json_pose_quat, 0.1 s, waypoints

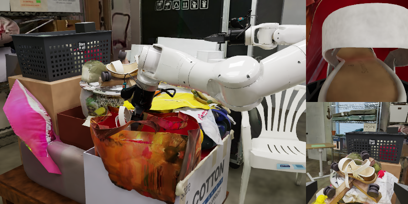R 514 -179 674, 96 26 -5, 26 -96 1, 89. L 611 267 392, 35 1 -94, 45 -88 16, 64. Camera 49 1031 764, 51 -81 -29, -85 -53 -1
{"right": {"position": [0.514, -0.179, 0.674], "rotation": [0.087, -0.719, -0.100, -0.682], "gripper": 0.089}, "left": {"position": [0.611, 0.267, 0.392], "rotation": [0.041, 0.954, 0.242, 0.171], "gripper": 0.064}}

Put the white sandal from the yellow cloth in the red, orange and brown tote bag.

{"left": {"position": [0.620, 0.264, 0.372], "rotation": [0.034, 0.957, 0.244, 0.153], "gripper": 0.023}}
